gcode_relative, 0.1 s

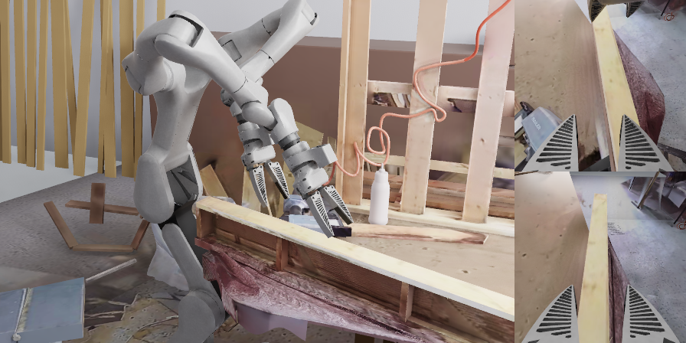R 470 -178 218, 62 -9 -78, -14 -99 1, 87. L 224 -70 205, 46 -14 -88, -31 -95 -1, 76. Base. Camera 983 -1493 877, -47 81 -34, 87 50 0

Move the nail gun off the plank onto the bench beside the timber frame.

T1 G91 G1 X0.5 Y-8.3 Z4.2 A0.2 B-0.4 C1.0 S88.2
T2 G91 G1 X-3.3 Y14.9 Z-1.9 A0.5 B0.9 C-2.5 S77.4
